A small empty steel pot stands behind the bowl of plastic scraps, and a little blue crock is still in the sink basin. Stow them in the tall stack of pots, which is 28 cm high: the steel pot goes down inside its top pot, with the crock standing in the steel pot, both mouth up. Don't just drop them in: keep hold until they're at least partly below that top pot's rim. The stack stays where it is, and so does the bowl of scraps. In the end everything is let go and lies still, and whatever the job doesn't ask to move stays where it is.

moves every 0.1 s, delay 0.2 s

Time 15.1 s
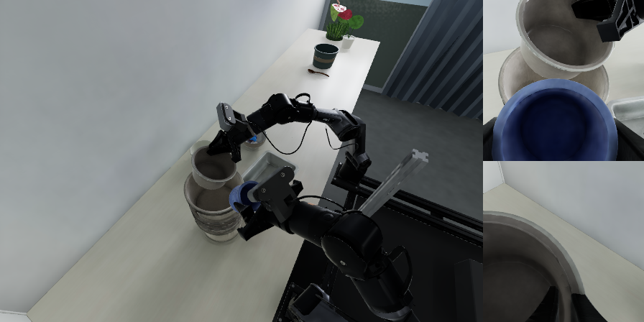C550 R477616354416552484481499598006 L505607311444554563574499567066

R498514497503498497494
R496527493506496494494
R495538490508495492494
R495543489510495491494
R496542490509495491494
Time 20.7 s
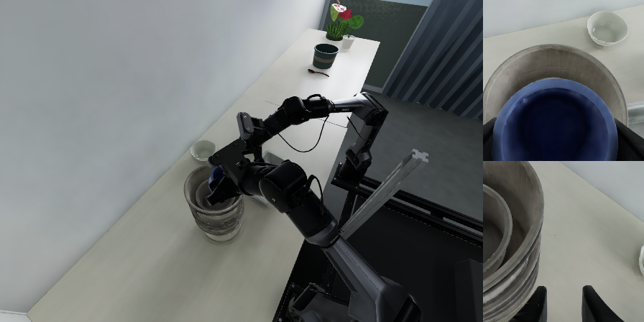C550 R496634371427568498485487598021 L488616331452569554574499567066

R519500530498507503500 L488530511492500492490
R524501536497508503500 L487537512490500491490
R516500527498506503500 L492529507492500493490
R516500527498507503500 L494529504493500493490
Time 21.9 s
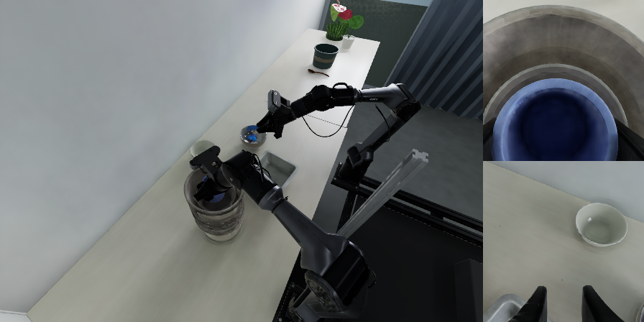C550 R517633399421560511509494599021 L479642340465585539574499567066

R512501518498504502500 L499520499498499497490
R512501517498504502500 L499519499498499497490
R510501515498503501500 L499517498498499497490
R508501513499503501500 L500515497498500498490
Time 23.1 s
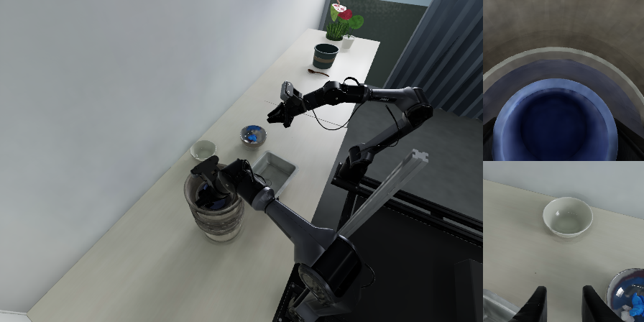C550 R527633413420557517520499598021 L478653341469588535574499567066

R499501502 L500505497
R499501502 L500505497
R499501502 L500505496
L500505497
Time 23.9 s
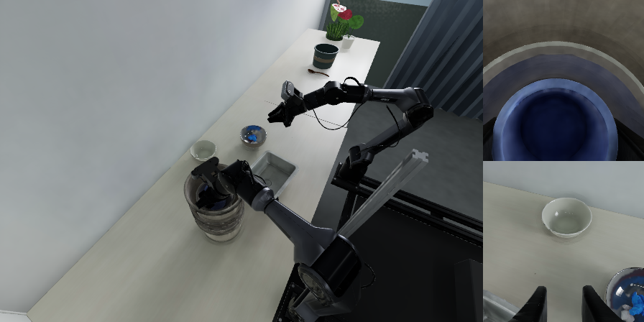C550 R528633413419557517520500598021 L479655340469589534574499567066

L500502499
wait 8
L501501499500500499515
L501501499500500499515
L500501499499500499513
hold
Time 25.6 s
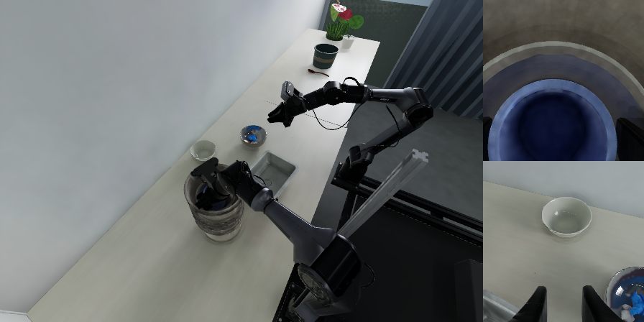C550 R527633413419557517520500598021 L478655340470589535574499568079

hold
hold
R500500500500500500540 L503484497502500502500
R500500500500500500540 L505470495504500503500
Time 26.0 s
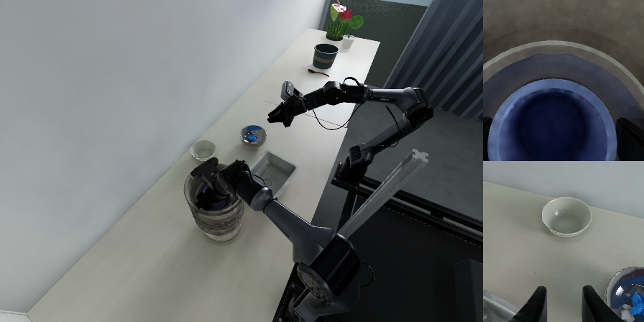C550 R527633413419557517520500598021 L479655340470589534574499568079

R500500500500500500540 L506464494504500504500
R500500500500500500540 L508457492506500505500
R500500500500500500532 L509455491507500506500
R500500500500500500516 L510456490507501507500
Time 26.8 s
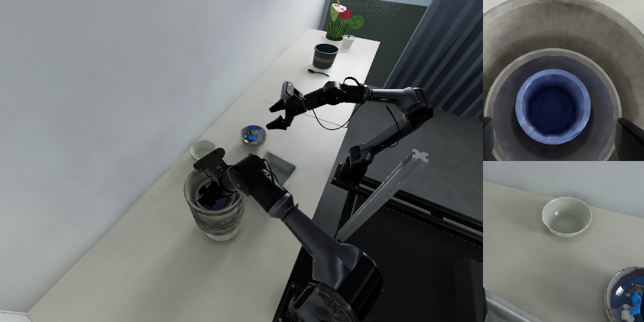C550 R527633413419557517520500598099 L483636334464583541574498568080

L525480474509500509500
L524481476510501509500
L516485485508501507500
L513487489507501507500
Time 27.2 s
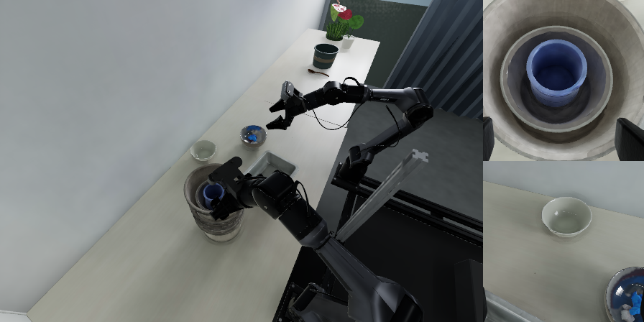C550 R527633413419557517520500598099 L493630323457577547573499569080

L512488491506501506500
L512488491506501506500
L510489492506502505500
L509491494505502505500
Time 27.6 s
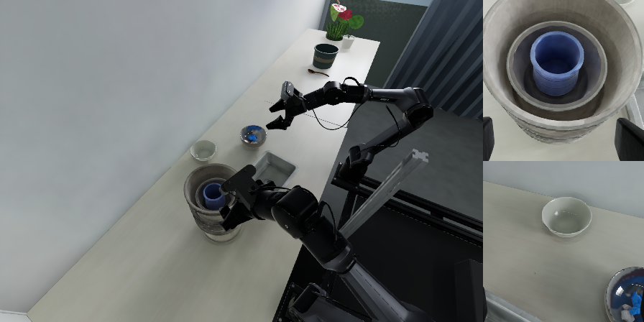C550 R527633413419557517520500598099 L497627319454573550573498569080

L507492496504502504500
L507491497504501504500
L506492497504501504500
L507493496504501504500
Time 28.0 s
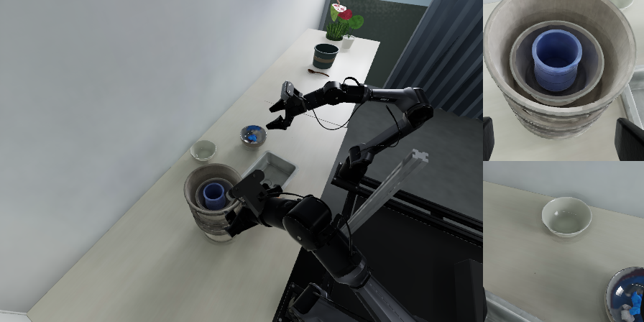C550 R527633413419557517520500598099 L500625316452570553573498568080

L506494496504501504500
L504494499503501503500
L502495501503501503500
L501495503502501502500
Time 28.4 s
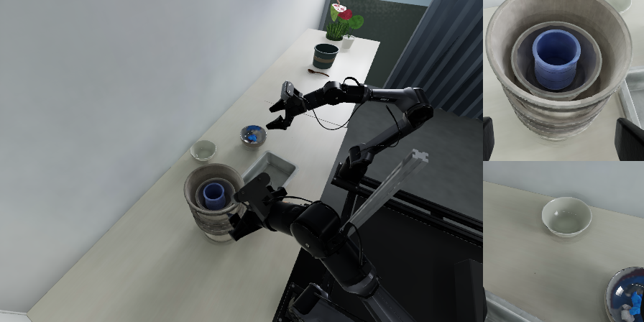C550 R527633413419557517520500598099 L501625314451569554573498568080

L501495503502501502500
L501495503502501502500
L500495502502501502500
L500496502502501502500
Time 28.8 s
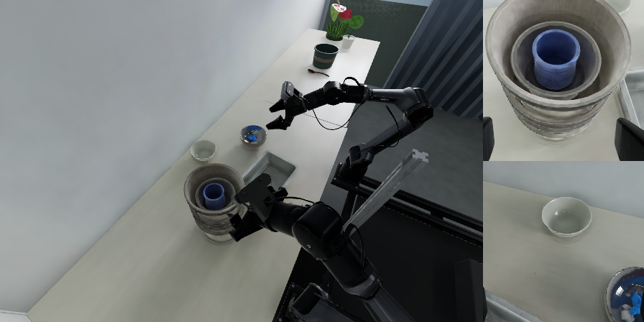C550 R527633413419557517520500598099 L502625314451569554573498568080

L500496502502501502500
L500497501
hold
hold
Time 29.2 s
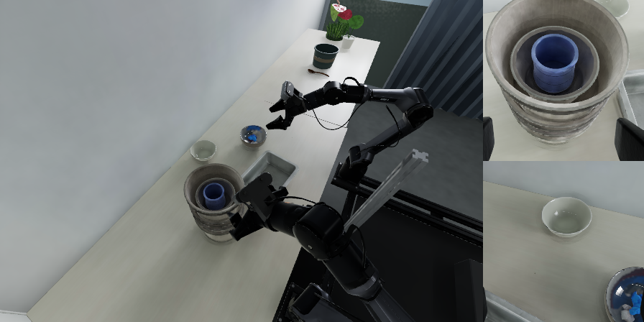C550 R527633413419557517520500598099 L502623314450567555573498568080

hold
hold
hold
hold
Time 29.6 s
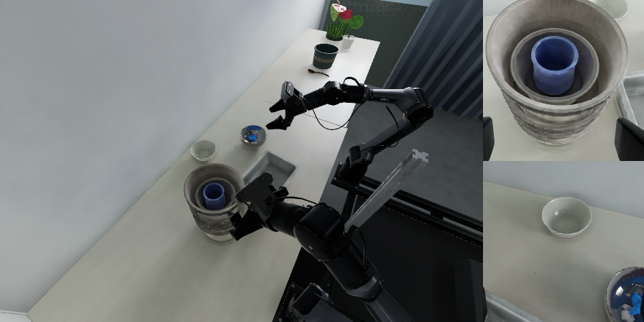C550 R527633413419557517520500598099 L502623314450566556574499568080

hold
hold
hold
hold
hold
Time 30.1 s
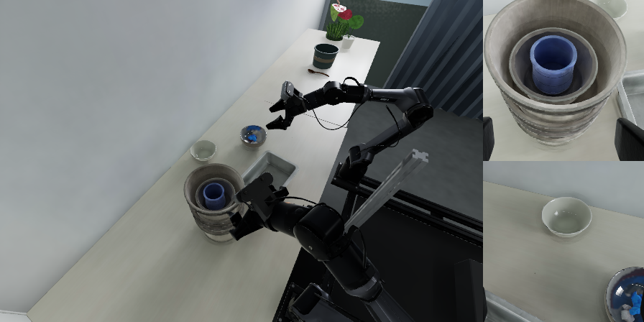C550 R527633413419557517520500598099 L502624314450567556574499567080

hold
hold
hold
hold
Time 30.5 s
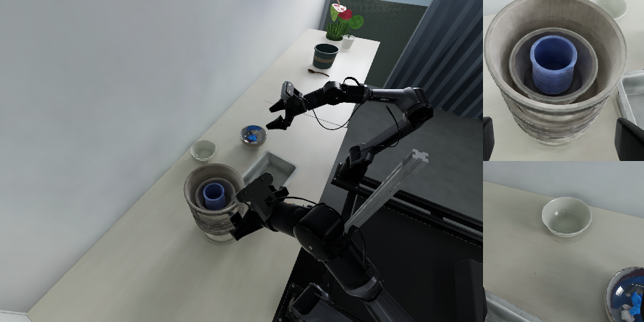C550 R527633413419557517520500598099 L502624314450567556574499567080

hold
hold
hold
hold
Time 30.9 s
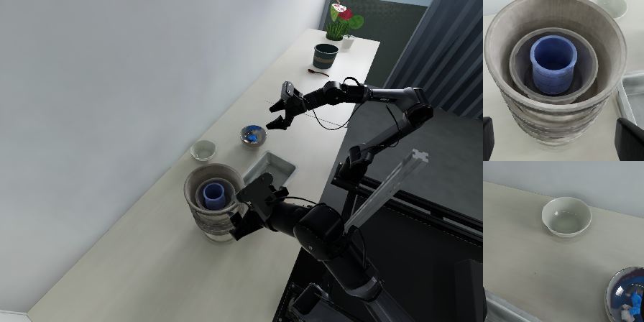C550 R527633413419557517520500598099 L502624314450567556574499567080

done
